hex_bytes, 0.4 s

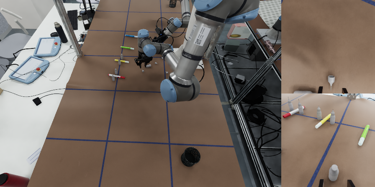R 102 951 1177, -67 71 -21, -30 0 95, 47. L 17 945 941, -1 100 0, -95 -1 -31, 39. Camera 1006, 0 82 57, 100 0 0

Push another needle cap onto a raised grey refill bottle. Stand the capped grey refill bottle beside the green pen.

8037F98E98008008007568047FB8DF8008008008C5
